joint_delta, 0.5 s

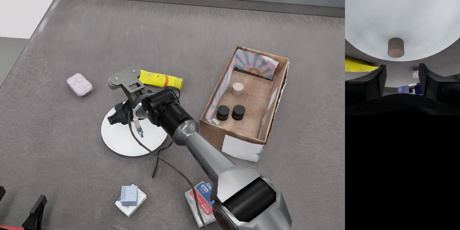R joints 40 135 -125 4 40 -1, 484 116 72, 50 46 -73, -64 77 5, 56. L joints -5 1 2 -10 7 14, 198 282 125, 99 -10 -8, 10 99 6, 86. Camera 11 -50 704, 59 6 -81, 10 -99 0

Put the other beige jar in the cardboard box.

R499508493478487501501
